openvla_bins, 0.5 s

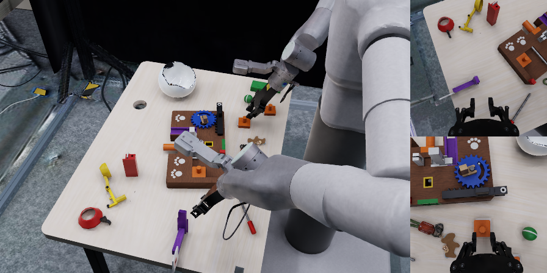R 149 -82 1357, -48 57 66, 7 -73 68, 27. L -7 161 997, -42 40 82, 56 -60 57, 28. Camera 984, 0 -69 -72

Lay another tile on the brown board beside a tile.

123 137 137 128 128 130 99 128 128 128 128 128 128 101
